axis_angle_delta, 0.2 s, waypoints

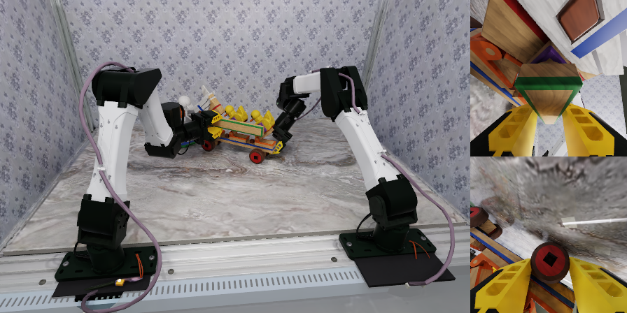R 438 -105 35, -21 62 -75, -47 -74 -48, 51. L 447 54 127, 53 -85 0, 0 0 100, 31. Camera -441 78 510, 86 -8 -50, -9 -100 0

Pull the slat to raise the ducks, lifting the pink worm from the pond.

right position: 0.2 0.2 -0.6; rotation: 0.42 -0.90 -0.07 1.2; gripper: 1.0
left position: -1.0 -1.1 -3.2; rotation: 0.34 0.93 -0.15 4.2; gripper: 0.0
